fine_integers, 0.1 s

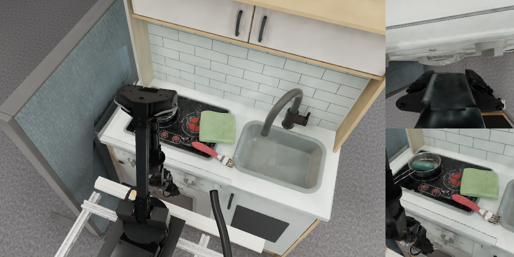R 145 34 -2, 30 10 -95, -7 -99 -12, 50. Camera -183 -186 859, 52 21 -82, 38 -92 0
14466,3388,-216,-29917,1347,-4501,5013

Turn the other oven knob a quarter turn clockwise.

14399,6177,446,-31188,-148,-4987,5059
